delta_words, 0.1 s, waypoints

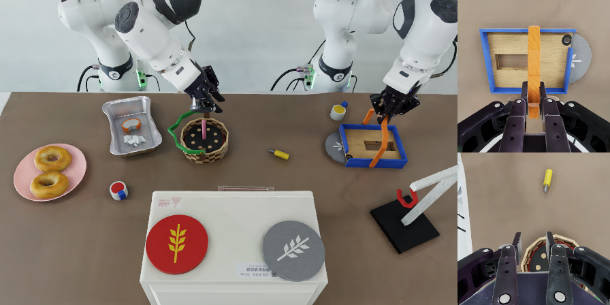R -6 707 687, 56 82 11, -20 26 -94, 32. L 461 739 675, -1 100 1, -100 -1 0, 15. Camera 887, 2 80 59, 100 -3 0

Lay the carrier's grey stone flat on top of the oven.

R right 74 up 2 near 23 tipaway 20 cw 11 tipright 10 open 1 L left 1 up 35 away 2 tipaway 0 close 15
